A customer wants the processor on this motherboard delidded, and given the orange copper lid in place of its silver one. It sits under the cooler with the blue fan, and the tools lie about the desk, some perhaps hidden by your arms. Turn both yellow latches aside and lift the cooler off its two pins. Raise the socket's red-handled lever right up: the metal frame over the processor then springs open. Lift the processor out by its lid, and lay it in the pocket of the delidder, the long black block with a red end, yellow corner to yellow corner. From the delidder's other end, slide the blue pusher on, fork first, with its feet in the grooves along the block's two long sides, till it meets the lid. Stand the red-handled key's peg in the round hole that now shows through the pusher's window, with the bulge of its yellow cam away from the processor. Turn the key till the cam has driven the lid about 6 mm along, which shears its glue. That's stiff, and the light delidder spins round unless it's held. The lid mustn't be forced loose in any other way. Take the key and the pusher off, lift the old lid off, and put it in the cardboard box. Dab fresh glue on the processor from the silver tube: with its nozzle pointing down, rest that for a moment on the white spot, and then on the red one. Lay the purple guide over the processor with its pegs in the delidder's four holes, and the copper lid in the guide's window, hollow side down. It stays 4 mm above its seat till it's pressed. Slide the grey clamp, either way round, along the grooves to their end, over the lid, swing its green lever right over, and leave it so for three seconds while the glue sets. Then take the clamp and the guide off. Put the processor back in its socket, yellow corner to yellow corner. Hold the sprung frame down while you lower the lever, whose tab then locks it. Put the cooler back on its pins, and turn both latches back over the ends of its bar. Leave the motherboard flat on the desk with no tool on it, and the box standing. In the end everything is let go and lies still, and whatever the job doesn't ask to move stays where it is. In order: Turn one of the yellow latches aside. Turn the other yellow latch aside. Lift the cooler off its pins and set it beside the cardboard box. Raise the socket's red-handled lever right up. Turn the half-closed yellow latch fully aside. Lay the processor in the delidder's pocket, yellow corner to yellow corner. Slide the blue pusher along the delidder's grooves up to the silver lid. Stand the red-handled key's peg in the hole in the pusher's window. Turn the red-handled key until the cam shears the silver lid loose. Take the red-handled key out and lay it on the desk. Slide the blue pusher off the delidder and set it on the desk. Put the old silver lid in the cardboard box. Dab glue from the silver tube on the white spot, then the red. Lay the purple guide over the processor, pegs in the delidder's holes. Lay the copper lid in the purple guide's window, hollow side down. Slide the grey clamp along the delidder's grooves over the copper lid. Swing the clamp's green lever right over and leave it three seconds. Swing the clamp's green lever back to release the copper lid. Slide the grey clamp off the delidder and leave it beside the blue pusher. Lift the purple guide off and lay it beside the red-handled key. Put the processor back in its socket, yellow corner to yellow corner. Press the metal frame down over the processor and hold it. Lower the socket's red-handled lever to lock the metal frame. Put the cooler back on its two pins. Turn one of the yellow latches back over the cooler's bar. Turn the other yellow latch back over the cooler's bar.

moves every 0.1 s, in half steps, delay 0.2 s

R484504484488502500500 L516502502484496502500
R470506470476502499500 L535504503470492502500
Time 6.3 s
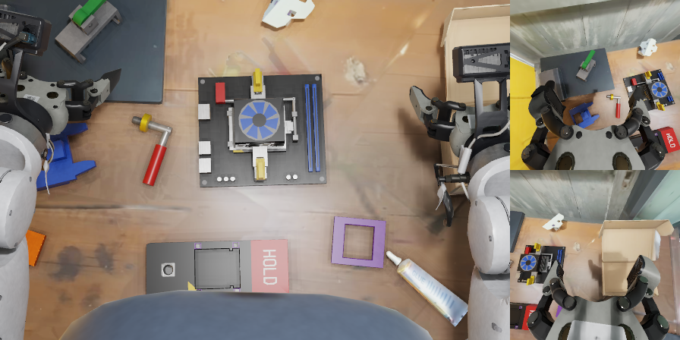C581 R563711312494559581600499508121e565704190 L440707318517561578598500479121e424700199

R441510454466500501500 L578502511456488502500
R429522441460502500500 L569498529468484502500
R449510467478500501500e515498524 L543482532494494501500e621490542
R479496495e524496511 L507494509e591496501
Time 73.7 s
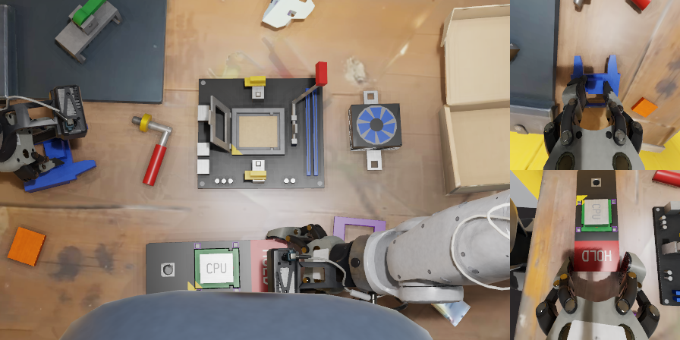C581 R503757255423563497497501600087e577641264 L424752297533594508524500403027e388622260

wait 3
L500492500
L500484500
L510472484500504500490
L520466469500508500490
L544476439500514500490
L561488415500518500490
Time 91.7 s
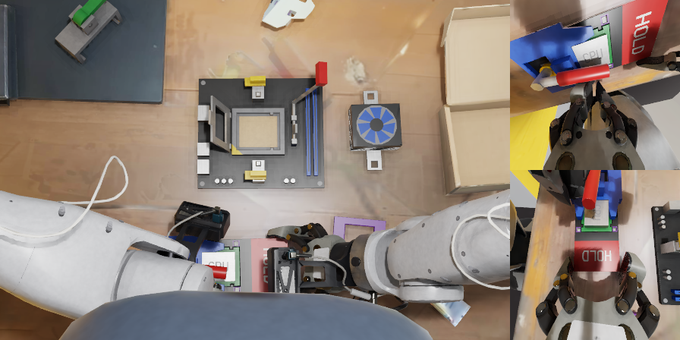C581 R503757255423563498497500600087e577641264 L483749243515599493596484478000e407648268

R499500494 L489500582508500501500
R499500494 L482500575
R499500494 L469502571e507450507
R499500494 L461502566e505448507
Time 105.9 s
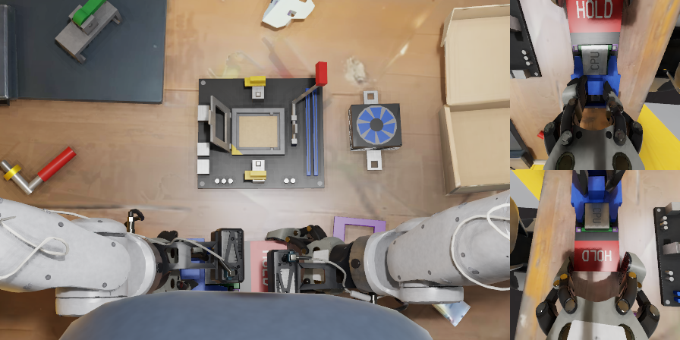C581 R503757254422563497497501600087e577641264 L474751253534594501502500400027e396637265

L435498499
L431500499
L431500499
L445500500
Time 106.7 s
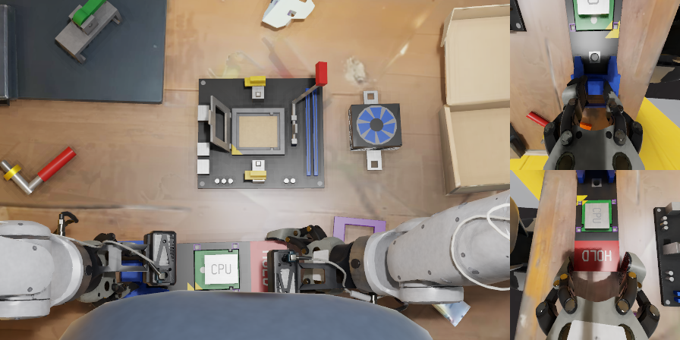C581 R503757254422563497497501600087e577641264 L453751252534594501503500400027e382630255

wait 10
L500492500
L500484500
L498474516
L496466533
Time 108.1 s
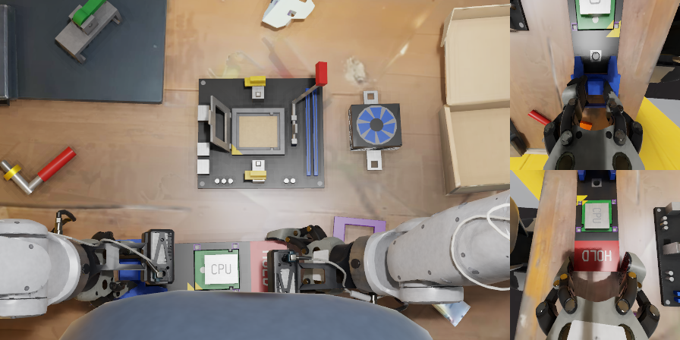C581 R503757254422563497497501600087e577641264 L453749253534594501502500400027e381629254

L497478579
L496496614
L494506634
L496510630
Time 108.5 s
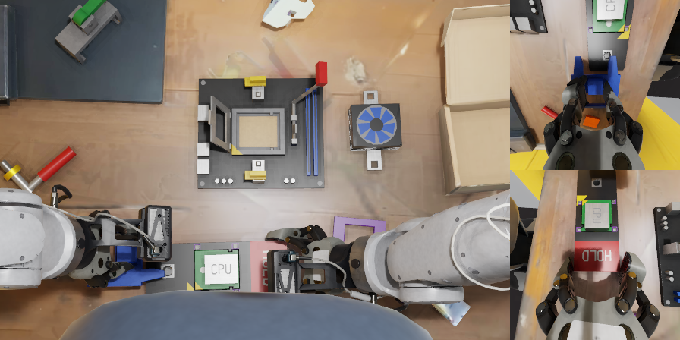C581 R503757254422563497497501600087e577641264 L453745262534594499502498400027e381625254

L498522589
L497534553
L498536514
L499528504
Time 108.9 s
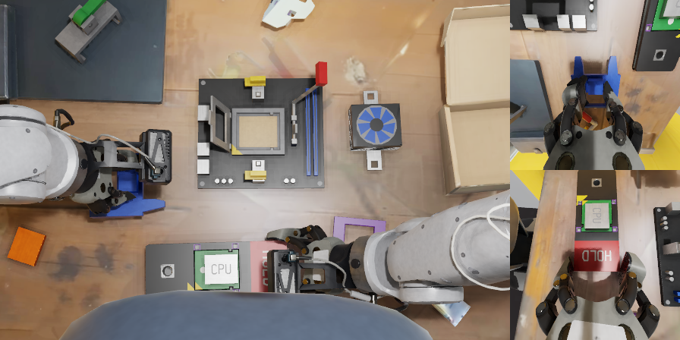C581 R503757254422563497497501600087e577641264 L452748284534594501503500400027e388626260

L499516496
L500506498
L500502500500500500521
L500502500500500500521
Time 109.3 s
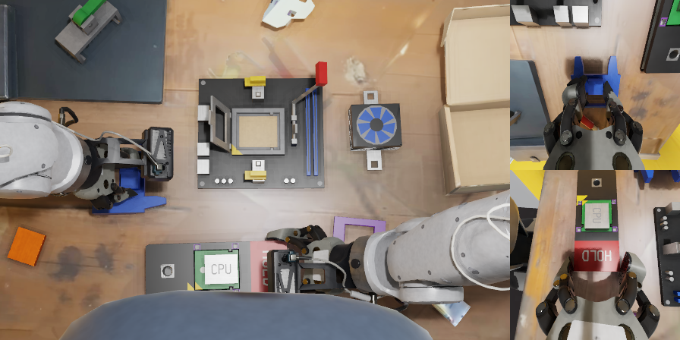C581 R503757254422563497497501600087e577641264 L452752286534594501503500400027e390629262

L500502500500500502518
hold
hold
hold
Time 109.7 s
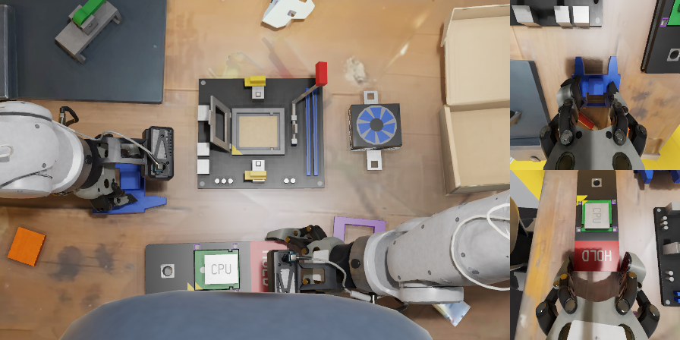C581 R503757254422563497497501600087e577641264 L452752286533594501503500400047e390629262

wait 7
R501500504500502498514 L496484499
R501500504500502498513 L494466499
R500498502502500500511 L482452499500490500500
R498496500 L473446492500480500500
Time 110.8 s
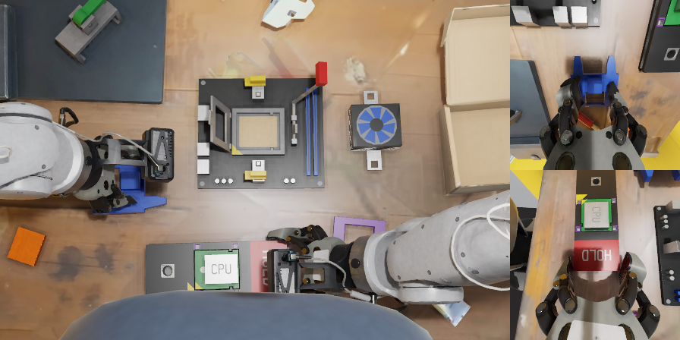C581 R503758254423564497497501600093e577641264 L452750285533594500503500400047e389628261

R496496499 L452468474500458500500
R496496499 L436490462500438500500
R496478499 L422506444496432501508
R496460499 L421508440498434500508
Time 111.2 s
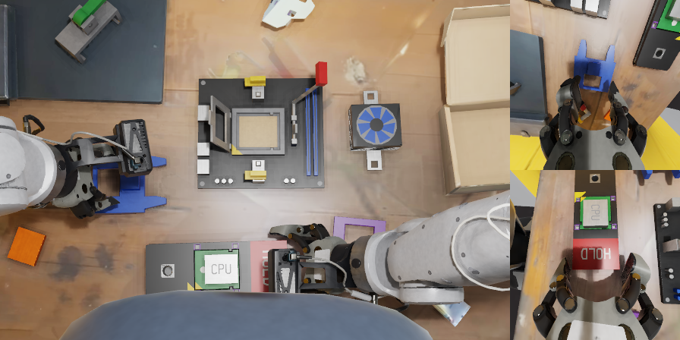C581 R503758255423564498498500600099e577641264 L444743282531595509526500403047e379624251

R478444503500500488500 L419512439498434500506
R464436503502500471500 L419514439498432498500
R425438500504496455500 L421518442498432498500
R405454497504494441500 L426520444498432498500
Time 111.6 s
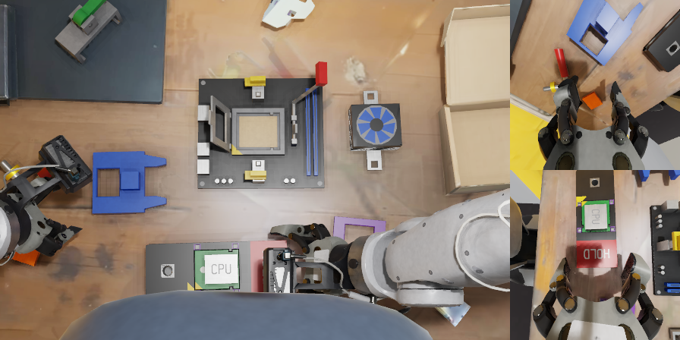C581 R503752254430571498499502600099e574633265 L427745271522595522569501428055e367626231

R408464491504490455460 L446518457498446500500
R430478490504492467460 L463516469498460500500
R463490497502496484467 L486508486498482500500
R474490500502494500485 L497502492
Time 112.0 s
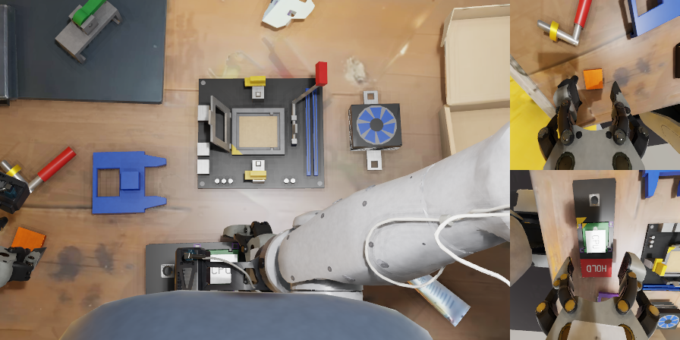C581 R490746254461592499499501600077e555619267 L414748262511595529593500464055e362629215

R494496499500498502495
R494496499
R494496499 L499500504
R494496497 L499500504
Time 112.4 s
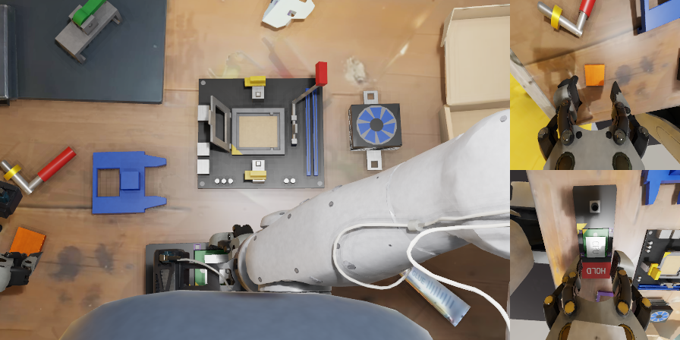C581 R487745254465594499498501600053e550619267 L413749260509596528595500469055e362630214

R494496497
R495496497
R496496499
R494496499
R494496499
R494496499
R494496497
R492520497
R489544495
R493548495
R491538493
R494520497
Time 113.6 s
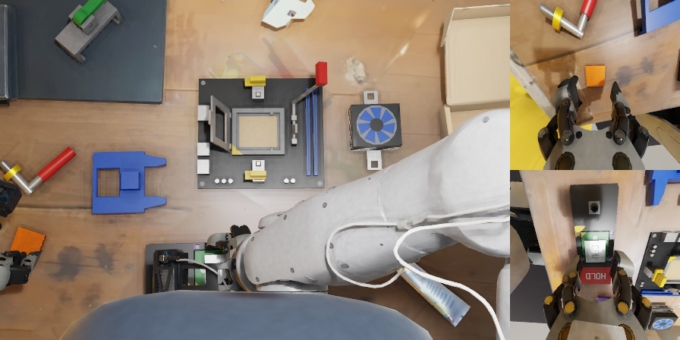C581 R486750254465594499498501600053e548623267 L412749261509595528595500469055e362630215

R495506497
R496500501500500500492
R496498501500498500492
R496498499500498502484
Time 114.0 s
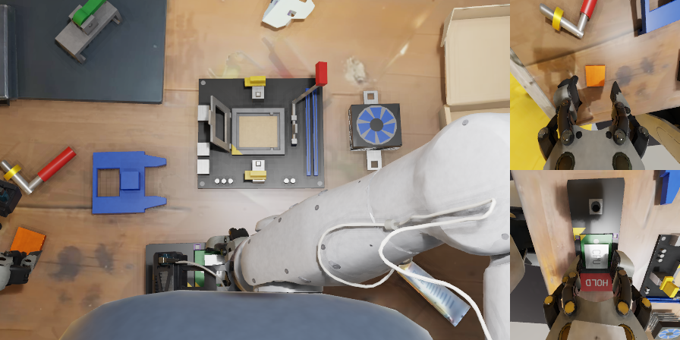C581 R486754254465594498498501600052e547627268 L412749261509595528595500469055e362630215

R496498499500500502484e508504501
R498498498500500500484
R498498498500500500492
R498498498500500502492
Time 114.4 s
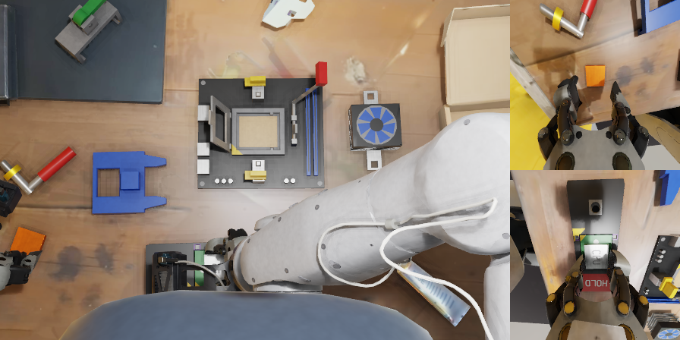C581 R485754254465594498497501600042e547627268 L412749261509595528595500469055e362630215

R498498498500500502492
hold
hold
hold
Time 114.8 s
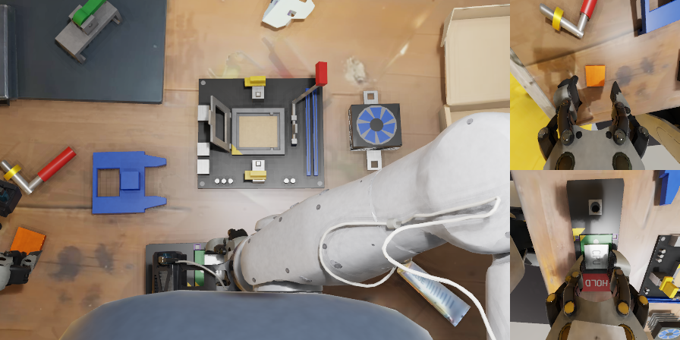C581 R485754254465594498498501600042e547627268 L412749261509595528595500469055e362630215

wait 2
R498492500
R498486500
R498474502
R500464500
R498476500
R498490500
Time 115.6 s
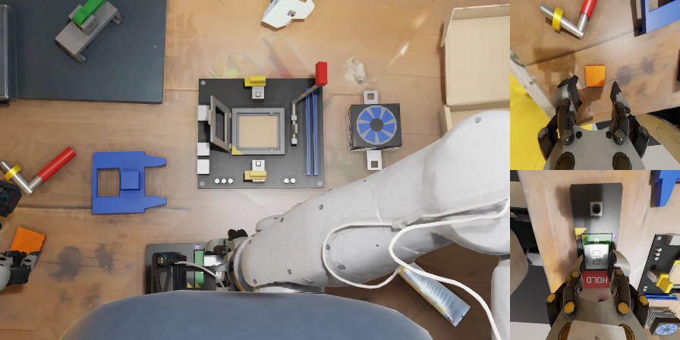C581 R485751254465593498498501600042e548625268 L412749261509595528595500469055e362630215

hold
hold
R519490509500512500490
R543480520500524500490
R578472538500538500490
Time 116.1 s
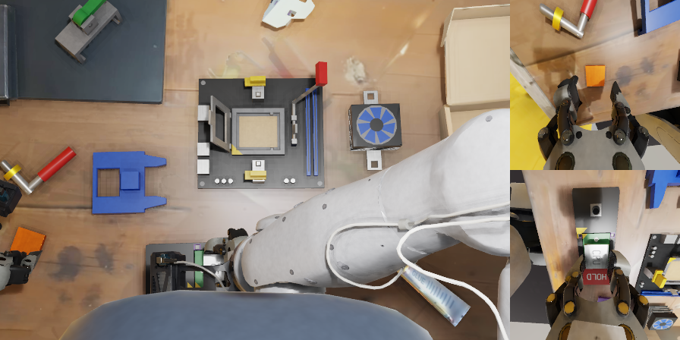C581 R486748254464593499499500600042e551622267 L412749261509595528595500469055e362630215

R604468548500550500490
R617472554500552500490
R617476554500550500490
R619480556500548498490
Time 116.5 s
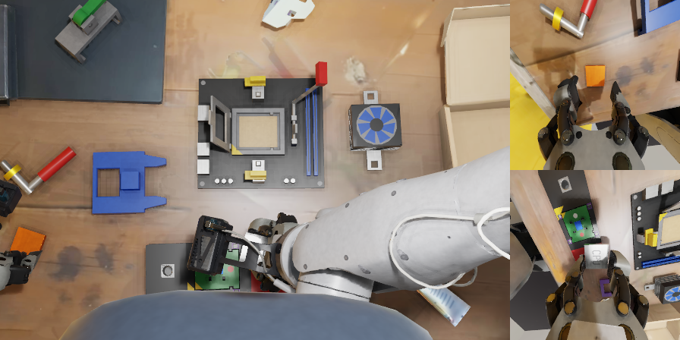C581 R502743261465593509527501596042e566617265 L412749261509595528595500469055e362630215

R617482554500548500490
R617486554500548500490
R618490552500546500490
R619492556502546500490
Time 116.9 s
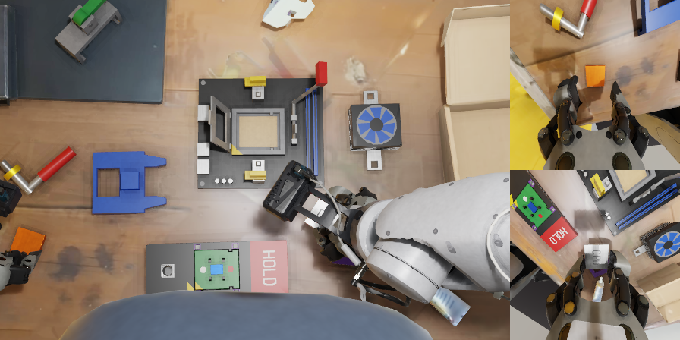C581 R526739272471594520558501581042e585612258 L412749261509595528595500469055e362630215

R619496556502546500490
R619498556502546502490
R621500554500548500490
R621502554500550500490
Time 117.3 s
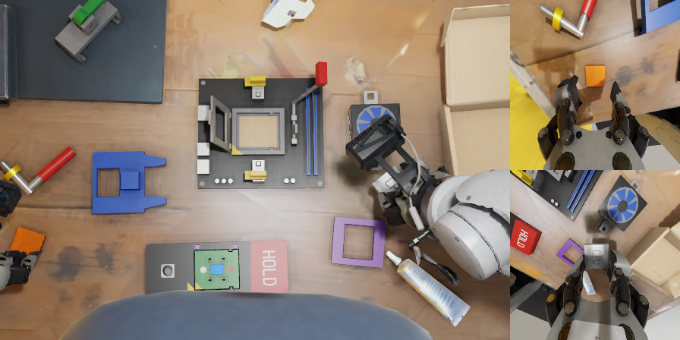C581 R549738283478593528581501559042e599610248 L412749261509595528595500469055e362630215

R619504556502550500490
R612508549502550500490
R605510546500550500490
R577510532500538500490
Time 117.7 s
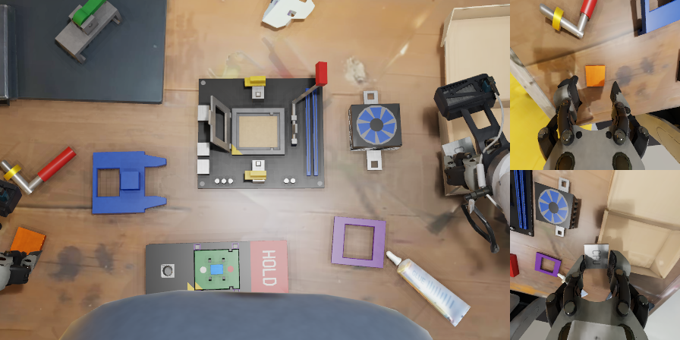C581 R573739294490593534596501527041e607612240 L412749261509595528595500469055e362630215

R552506525502524500490
R522502511500512500490
R509500505
hold
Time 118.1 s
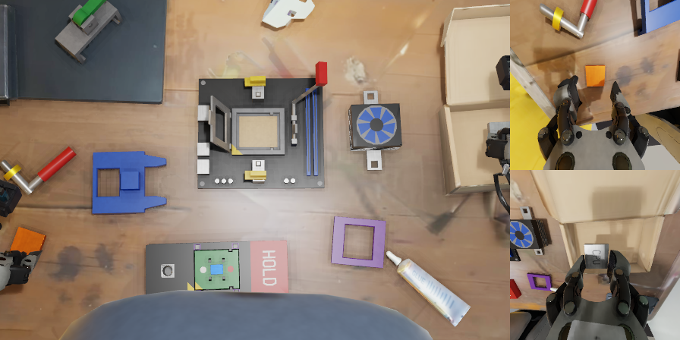C581 R587740299498593536600501503041e610616238 L412749261509595528595500469055e362630215

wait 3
R498514500
R498528500
R500548498
R500560498
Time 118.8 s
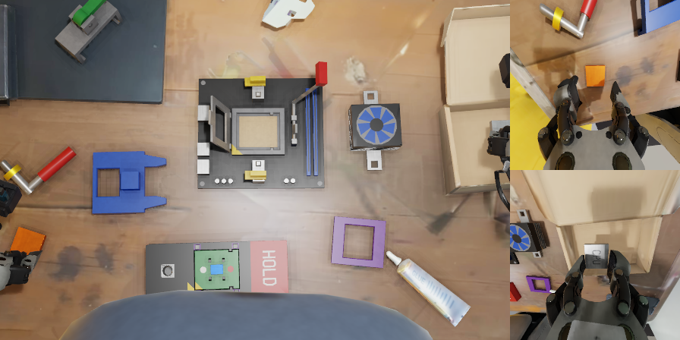C581 R588742300499593536600501502041e610617239 L412749261509595528595500469055e362630215

R497566496
R497564496
R497546496
R499528496
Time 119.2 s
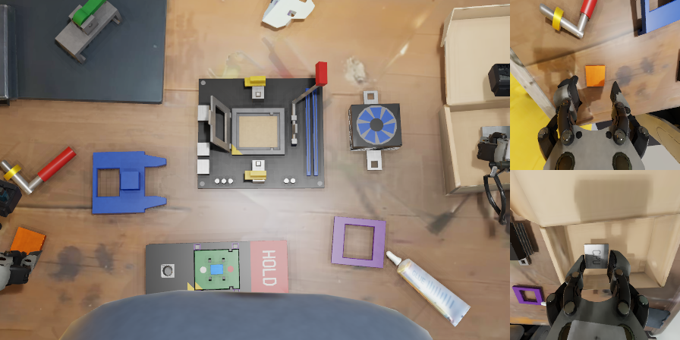C581 R588753300499593536600501502041e608624243 L412749261509595528595500469055e362630215

R498512500
R498504502
R498500502500500500515
R498498502500500500515
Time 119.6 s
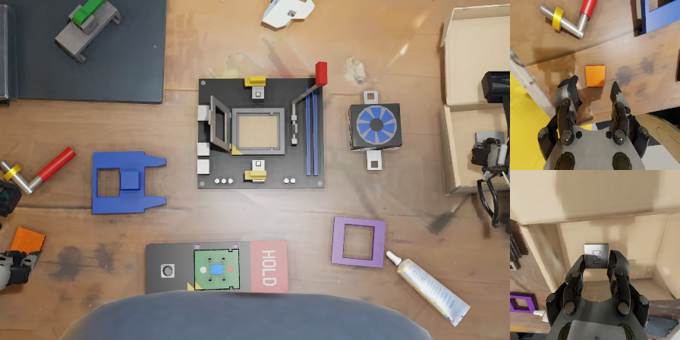C581 R588758299499593536600501502041e607628245 L412749261509595528595500469055e362630215

R498500500500500500511
hold
hold
hold
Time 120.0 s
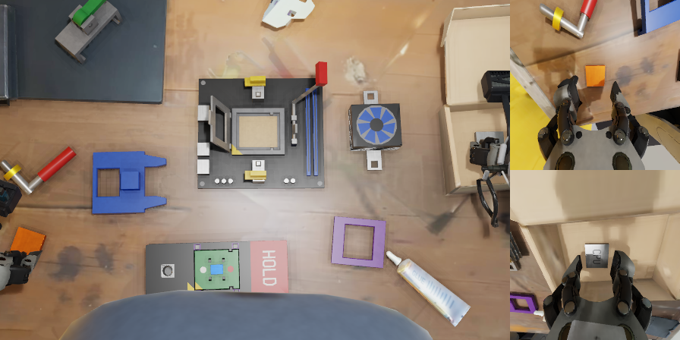C581 R588758300499593536600501502055e607628245 L412749261509595528595500469055e362630215

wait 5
R500474500
R500450500
R502416502502498500500
R501394496502496500500
R479430452506474503500
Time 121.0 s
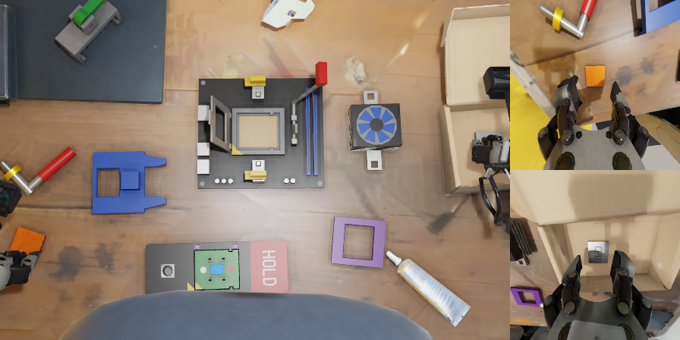C581 R587752299499594535600501502055e608624242 L412749261509595528595500469055e362630215

R459476407511454507500
R450510370507452507500
R448514372507454505500
R446520370505456505500
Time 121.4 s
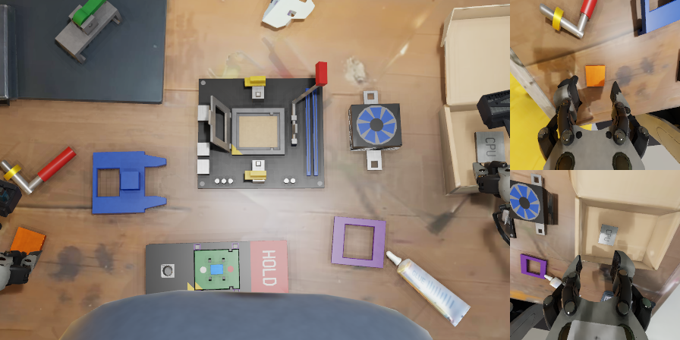C581 R581741287488591539596501526055e613614233 L412749261509595528595500469055e362630215

R448524370505456505500
R452530371505454503500
R452538369505452503500
R466534402503464504500
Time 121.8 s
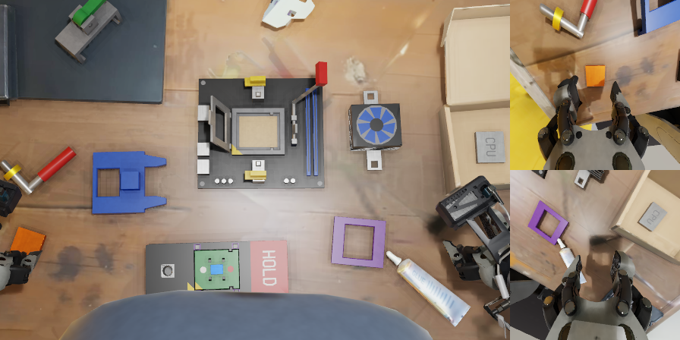C581 R569744263471587539582501558055e614614231 L412749261509595528595500469055e362630215

R480528430498476502500
R494514471500488500500
R500506488
hold
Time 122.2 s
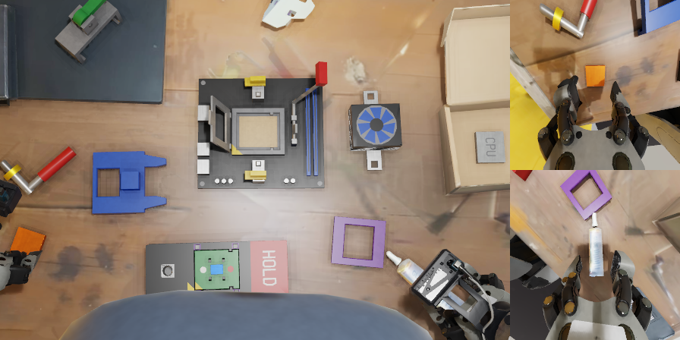C581 R563750247461586534566501575055e613620235 L412749261509595528595500469055e362630215

hold
R501524504
R497546508500498498500
R495546507
R492538503
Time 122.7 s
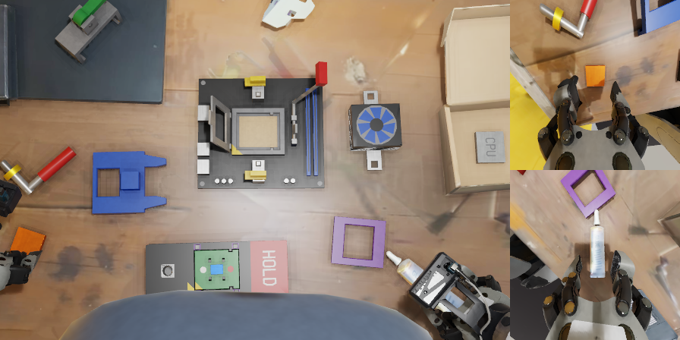C581 R562753247461586533565500576055e613623235 L412749261509595528595500469055e362630215

R498522500
R502508498
R502502500498500500460
R502500500498500500460
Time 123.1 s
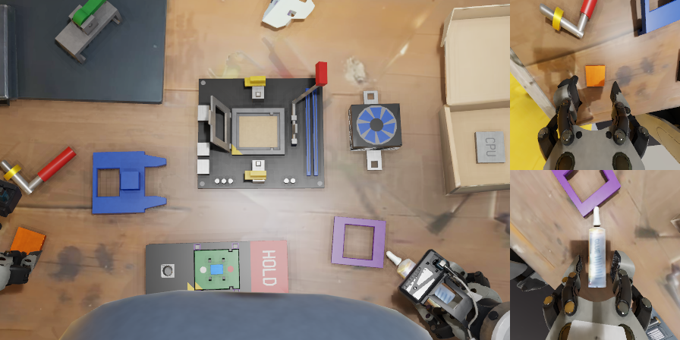C581 R561759248461586533564500576055e613630237 L412749261509595528595500469055e362630215

R500500502500500500460
R500500500500500500468
R500500500500500500468
R502500500500500500468
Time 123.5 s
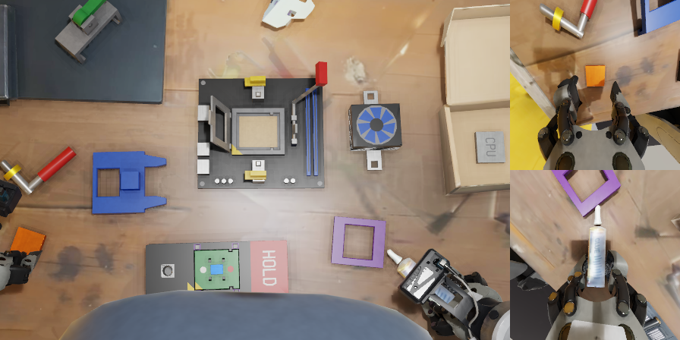C581 R561759248461586532564501576033e613630237 L412749261509595528595500469055e362630215

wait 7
R500492500
R500484500
R488464502492506501490
R478448501484512502490
R447444507468528504490
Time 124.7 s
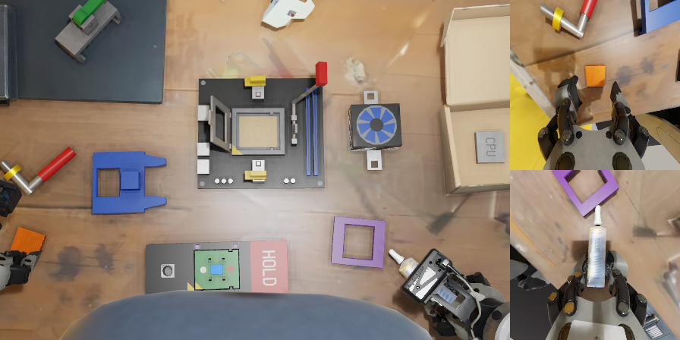C581 R562757247461587531565502576033e613627236 L412749261509595528595500469055e362630215

R424448508452542507490
R400446518453544511490
R398450518453544509490
R393456513451542509490
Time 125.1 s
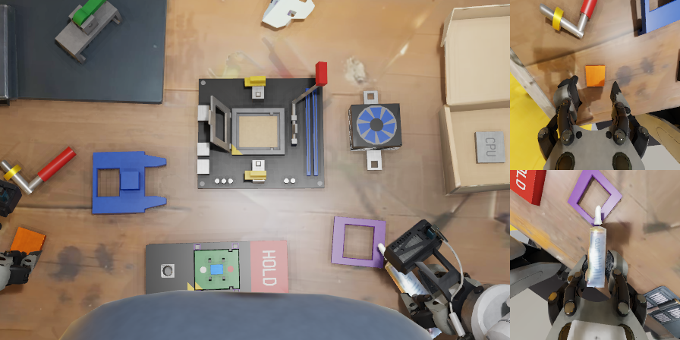C581 R551747246465592514582523553032e612620236 L412749261509595528595500469055e362630215

R390460511449542509490
R389466511449544509490
R389470511448544507490
R388474508447544507490
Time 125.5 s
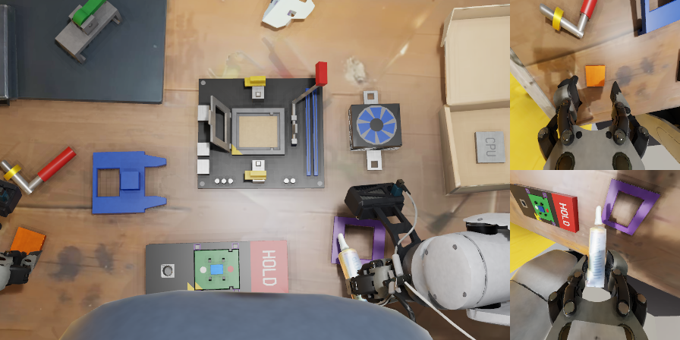C581 R530739248460591491591540508032e608623242 L412749261509595528595500469055e362630215

R388478508447544509490
R392482505447544507490
R394484505447544507490
R396488504448544507490
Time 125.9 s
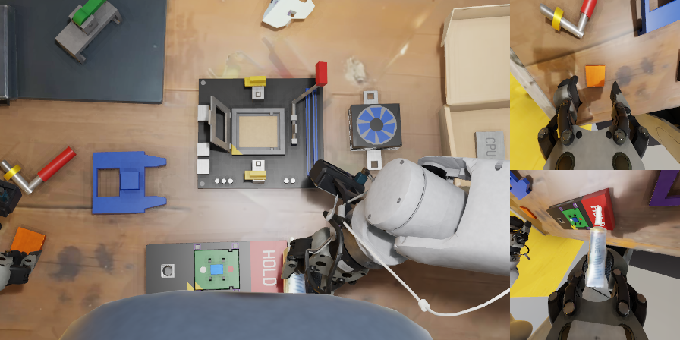C581 R508733250449581472583539460032e600632252 L412749261509595528595500469055e362630215

R402490504447544507490
R407492501445544508490
R411496502447544507490
R439514498464530505490
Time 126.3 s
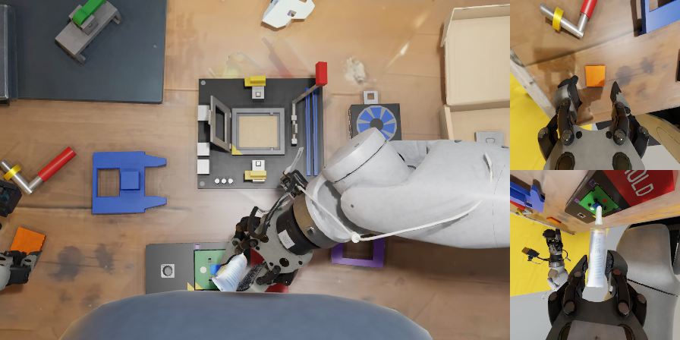C581 R487730251433565463561518423032e591643257 L412749261509595528595500469055e362630215

R465530497480516505490
R485520496490506503490
R492504497
R496496499
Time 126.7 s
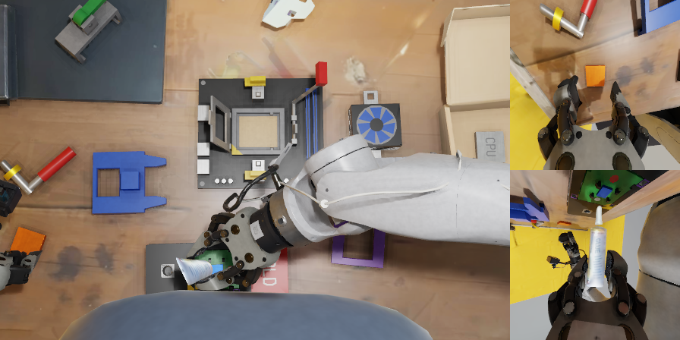C581 R477733252424554463544501410032e586651258 L412749261509595528595500469055e362630215

R496496499
R495496497
R495496497
R495496497
R495496497
R495496497
R498496498
R498496498
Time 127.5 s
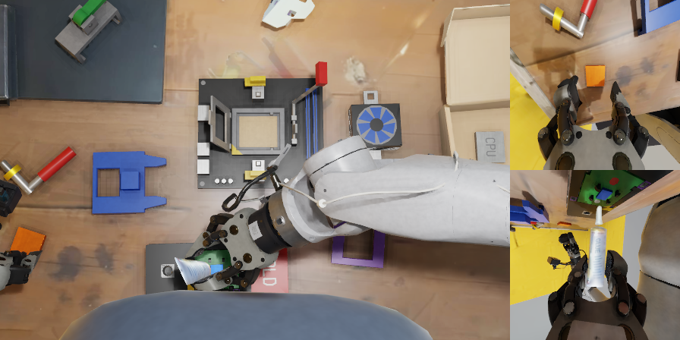C581 R476733251424554463544501410032e586652258 L412749261509595528595500469055e362630215

hold
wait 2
R496504503
R495510505
R497510505
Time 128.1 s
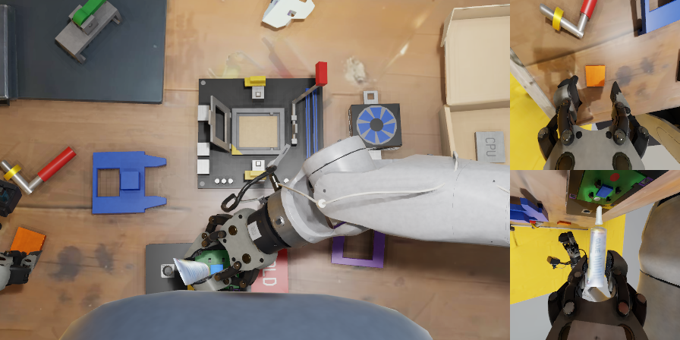C581 R476733251424553463544501410032e586653258 L412749261509595528595500469055e362630215

R498510502
R500508500
R502508500
R502506500
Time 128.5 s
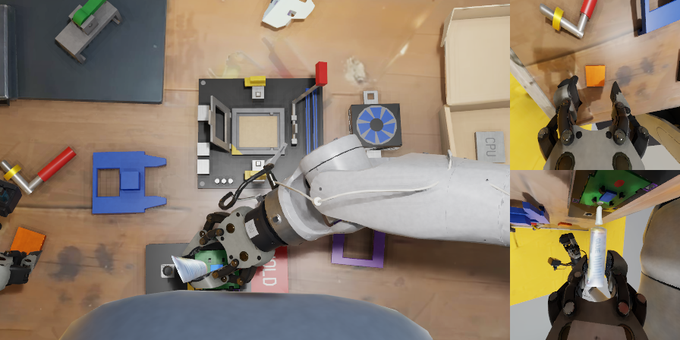C581 R475735252424553463544500410032e584654258 L412749261509595528595500469055e362630215

R502504500
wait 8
R500492500
R500482500
R516484502
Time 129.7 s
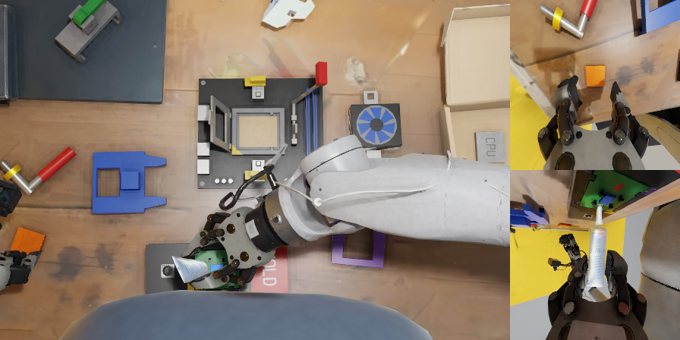C581 R475735252424553463544500410032e585654258 L412749261509595528595500469055e362630215

R535490503
R545498504
R547498506
R533502504
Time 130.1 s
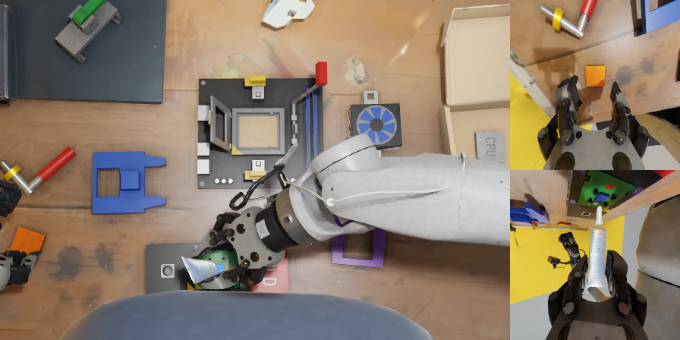C581 R480733252424553463544501410032e588652257 L412749261509595528595500469055e362630215

R517506504
R504506501
R502506500
R500506498
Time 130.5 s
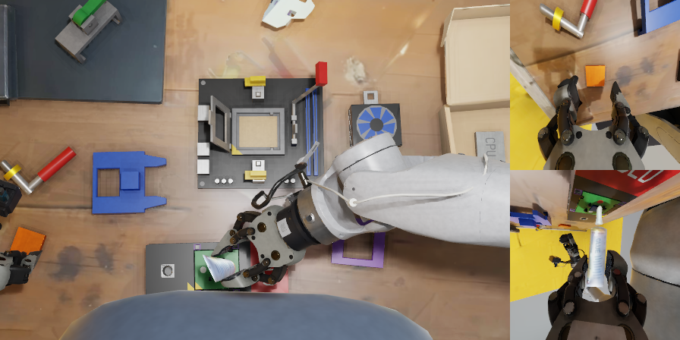C581 R485734252424553463544501410032e591651255 L412749261509595528595500469055e362630215

R500506500
hold
hold
hold
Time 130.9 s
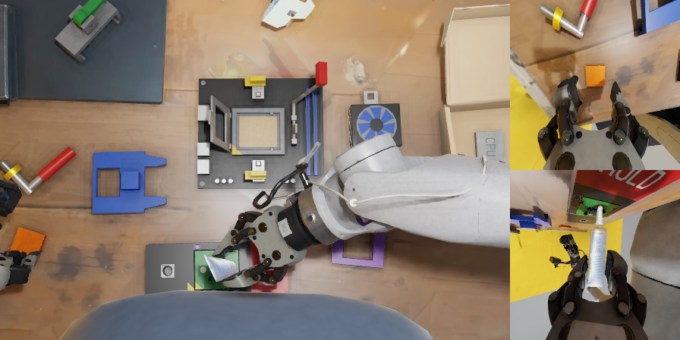C581 R485735252424553463544500410032e591651255 L412749261509595528595500469055e362630215

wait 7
R500486500
R500472500
R516460500512490498490
R532456500526478498490
R562474495542462498490
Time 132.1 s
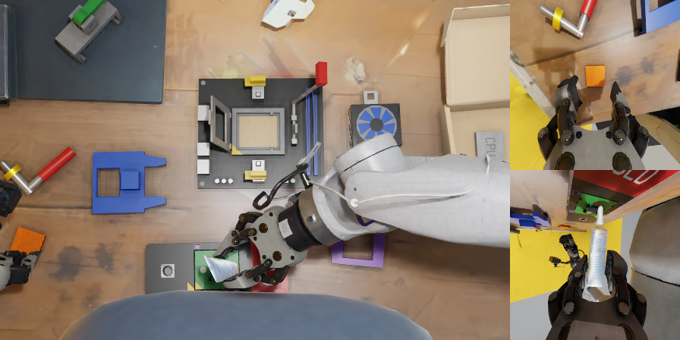C581 R486733252425555463546502411032e592649255 L412749261509595528595500469055e362630215

R583490490554452497490
R597500488556450496490
R601500488556450496490
R609506487556452496490
